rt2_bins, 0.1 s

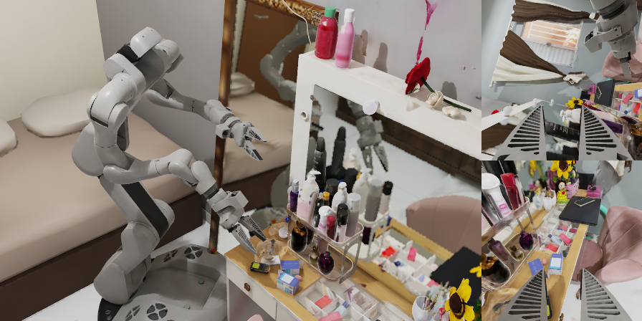R 506 -194 309, 72 -9 -69, -15 -99 -2, 64. L 428 68 534, 76 -65 5, -11 -21 -97, 68. Camera 904 -1463 1579, -28 78 -56, 94 34 0

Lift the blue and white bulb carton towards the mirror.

0 134 130 122 128 131 127 117 131 121 130 138 121 120 112
